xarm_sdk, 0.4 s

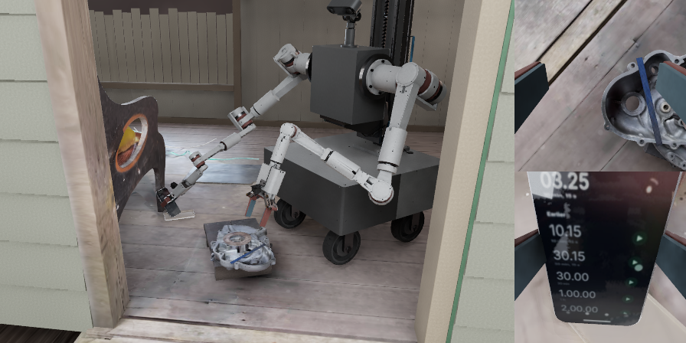R 635 -613 70, 38 -61 -70, -85 -53 0, 73. L 621 241 329, 41 3 -91, 8 -100 0, 77. Base. Camera 1294 1423 1000, -47 -81 -34, -87 50 0
right.set_servo_cartesian([634.7, -613.2, 69.9, 179.6, -45.9, -57.8])
right.set_gripper_position(799)
left.set_servo_cartesian([621.3, 240.8, 329.4, 179.9, -24.0, 4.6])
left.set_gripper_position(834)
base.move(0.0, 0.0, 0.0)

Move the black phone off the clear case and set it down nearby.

right.set_servo_cartesian([634.5, -611.2, 84.6, 179.7, -45.9, -57.7])
right.set_gripper_position(632)
left.set_servo_cartesian([621.5, 240.9, 329.4, 179.9, -24.0, 4.6])
left.set_gripper_position(850)
